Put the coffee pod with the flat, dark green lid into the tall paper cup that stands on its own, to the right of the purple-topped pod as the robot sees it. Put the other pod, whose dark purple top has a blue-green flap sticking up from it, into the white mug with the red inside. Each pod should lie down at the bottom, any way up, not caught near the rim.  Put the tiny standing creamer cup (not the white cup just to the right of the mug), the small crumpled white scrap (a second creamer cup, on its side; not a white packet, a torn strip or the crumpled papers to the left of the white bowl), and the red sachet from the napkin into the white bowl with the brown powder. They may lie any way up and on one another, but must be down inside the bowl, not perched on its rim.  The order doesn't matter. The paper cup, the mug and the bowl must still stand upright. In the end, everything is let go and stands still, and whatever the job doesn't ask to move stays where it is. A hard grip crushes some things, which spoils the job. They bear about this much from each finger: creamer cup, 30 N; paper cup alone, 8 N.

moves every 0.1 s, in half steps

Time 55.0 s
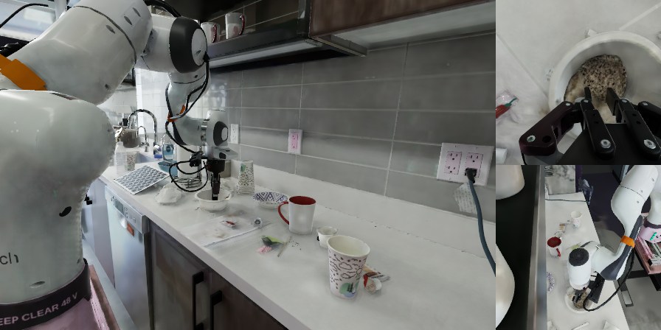C512 R469587500497600500483499599027e450465397

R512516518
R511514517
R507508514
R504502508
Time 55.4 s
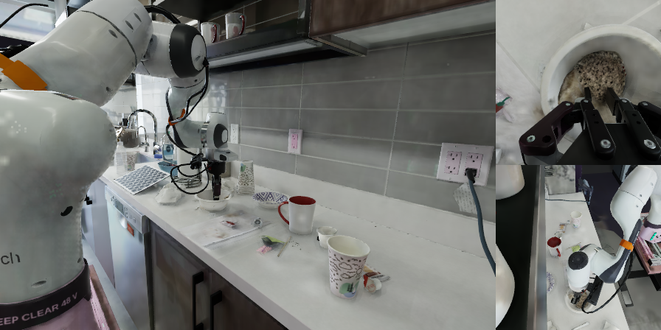C512 R470590502499600500483500598027e449467399

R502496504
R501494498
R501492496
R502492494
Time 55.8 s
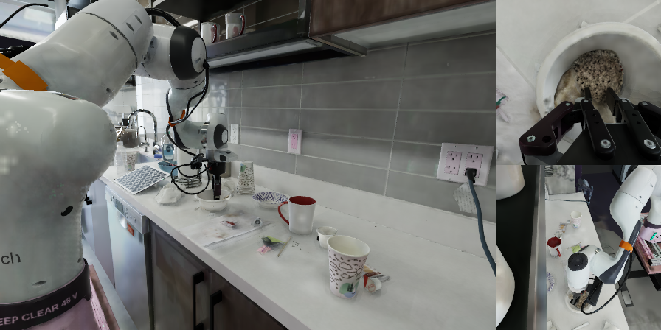C512 R470590503500600500483500598027e449468399

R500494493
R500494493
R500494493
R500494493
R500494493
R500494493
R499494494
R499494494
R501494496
